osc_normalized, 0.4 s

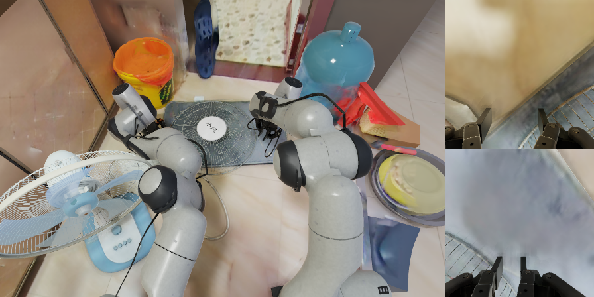R 686 -266 21, 0 19 -98, -79 -60 -12, 26. L 738 214 16, -4 -22 -98, 64 -76 14, 61. Camera 19 33 1080, 51 -8 -86, -16 -99 0

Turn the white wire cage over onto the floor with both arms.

[-0.003, 0.000, 0.000, 0.000, 0.000, 0.000, 0.40, -0.008, -0.001, -0.001, 0.000, 0.000, 0.000, -0.38]
